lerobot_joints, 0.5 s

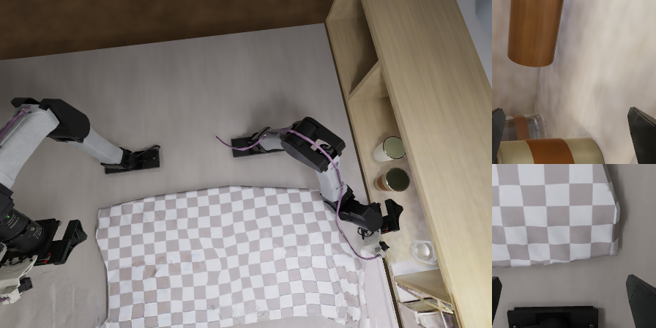R joints -11 85 110 -87 -5 -9, 273 -293 270, 47 0 -88, -1 -100 0, 87. L joints 38 115 60 33 -30 58, 329 649 60, 32 89 -33, 22 -41 -89, 86. Camera 284 163 907, -22 3 -97, 13 99 0
{"right_j1.pos": -10.5, "right_j2.pos": 85.0, "right_j3.pos": 110.1, "right_j4.pos": -87.2, "right_j5.pos": -4.7, "right_j6.pos": -9.0, "right_grip.pos": 100, "left_j1.pos": 38.1, "left_j2.pos": 114.7, "left_j3.pos": 59.9, "left_j4.pos": 32.7, "left_j5.pos": -30.0, "left_j6.pos": 58.2, "left_grip.pos": 99}

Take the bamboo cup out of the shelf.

{"right_j1.pos": -10.5, "right_j2.pos": 85.0, "right_j3.pos": 110.1, "right_j4.pos": -87.2, "right_j5.pos": -4.7, "right_j6.pos": -9.0, "right_grip.pos": 100, "left_j1.pos": 46.0, "left_j2.pos": 122.8, "left_j3.pos": 73.9, "left_j4.pos": 26.9, "left_j5.pos": -20.9, "left_j6.pos": 68.5, "left_grip.pos": 100}
